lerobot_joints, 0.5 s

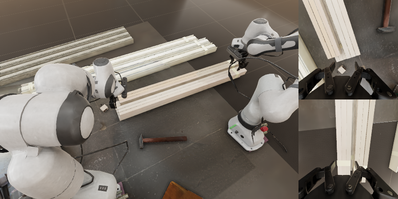R joints 50 -37 -82 -148 -53 129 -81, 370 -665 134, 1 -4 -100, 100 -3 1, 73. L joints -29 2 1 -141 0 146 83, 432 222 132, 3 -2 -100, -93 37 -3, 73. Camera -158 260 979, 51 -23 -83, -42 -91 0
{"right_j1.pos": 49.5, "right_j2.pos": -36.7, "right_j3.pos": -82.3, "right_j4.pos": -147.7, "right_j5.pos": -53.4, "right_j6.pos": 129.5, "right_j7.pos": -80.6, "right_grip.pos": 82, "left_j1.pos": -29.2, "left_j2.pos": 2.5, "left_j3.pos": 1.4, "left_j4.pos": -141.1, "left_j5.pos": 0.0, "left_j6.pos": 145.5, "left_j7.pos": 82.9, "left_grip.pos": 82}

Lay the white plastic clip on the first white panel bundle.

{"right_j1.pos": 49.6, "right_j2.pos": -37.4, "right_j3.pos": -73.1, "right_j4.pos": -154.6, "right_j5.pos": -50.0, "right_j6.pos": 129.4, "right_j7.pos": -70.9, "right_grip.pos": 83, "left_j1.pos": -24.0, "left_j2.pos": 7.9, "left_j3.pos": 2.6, "left_j4.pos": -136.3, "left_j5.pos": -0.4, "left_j6.pos": 144.3, "left_j7.pos": 114.7, "left_grip.pos": 82}
